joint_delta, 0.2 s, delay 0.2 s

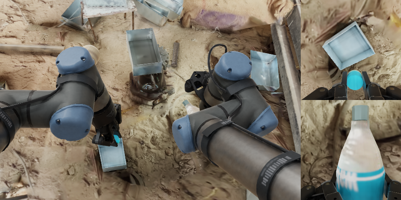R joints -69 -92 -129 -45 92 -12, 439 -215 77, 4 5 -100, 53 -85 -2, 61. L joints -90 -88 -125 -64 77 -70, 380 52 111, -12 -22 -97, 94 -35 -4, 24. Camera 4 -7 879, 55 -5 -83, -3 -100 4

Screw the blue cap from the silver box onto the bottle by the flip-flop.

R576668401578555339460 L602393702074221748477
